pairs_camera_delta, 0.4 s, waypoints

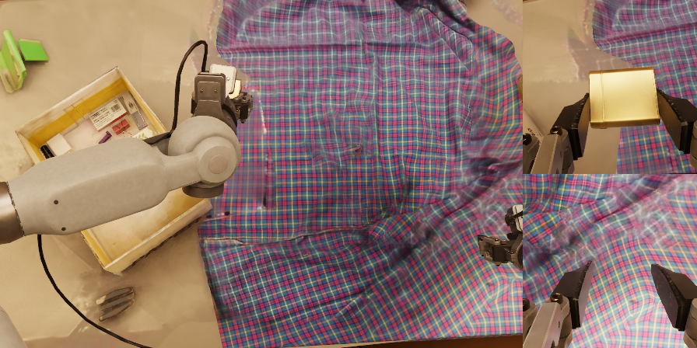R 402 110 1090, -3 -8 100, 100 -9 3, 51. L -64 -144 1124, 4 -36 93, 100 8 -1, 52. Camera 1238, 0 -23 -97

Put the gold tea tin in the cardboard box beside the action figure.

R: position x=+0 y=+0 z=+0 rotation rx=+0.0 ry=+0.0 rz=+0.1 grip=+1 | L: position x=-145 y=+17 z=-7 rotation rx=+0.0 ry=-5.3 rz=-25.0 grip=-12
